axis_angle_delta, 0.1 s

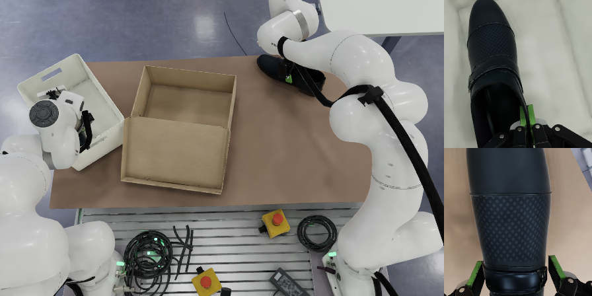R 633 -281 56, -22 -27 -94, 77 -64 0, 88. L 422 472 82, 35 12 -93, 48 -87 7, 7. Camera -146 3 1177, 40 0 -92, -3 -100 -1

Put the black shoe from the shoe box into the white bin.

right position: 0.0 0.0 0.0; rotation: 0.03 -0.23 -0.97 0.5; gripper: 4.7
left position: 0.2 0.0 -0.7; rotation: 0.65 -0.64 0.42 0.3; gripper: 0.0
